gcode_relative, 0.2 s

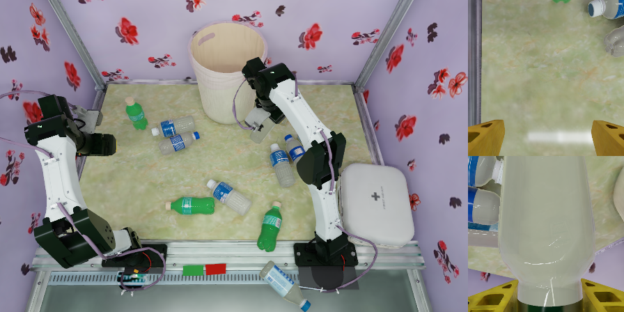R 428 -149 197, 32 -26 -91, 74 67 7, 37. L 277 396 223, 42 0 -91, -1 -100 0, 63. Camera -165 0 946, 49 -1 -87, -1 -100 1

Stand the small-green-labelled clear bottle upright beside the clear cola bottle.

T1 G91 G1 X22.9 Y-51.6 Z16.0 A-9.0 B-4.3 C-3.6 S0.0
T2 G91 G1 X0.0 Y0.0 Z0.0 A0.0 B0.0 C0.0 S62.0
